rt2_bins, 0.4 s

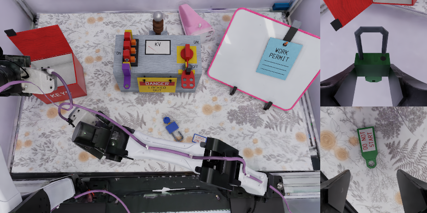R 177 218 88, 35 47 -81, 81 -58 2, 71. L 314 425 332, 55 14 -83, -84 8 -54, 41. Camera 22 27 893, 31 -1 -95, -3 -100 0

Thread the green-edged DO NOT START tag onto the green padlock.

0 130 134 121 130 125 135 48 128 128 128 128 128 128 167
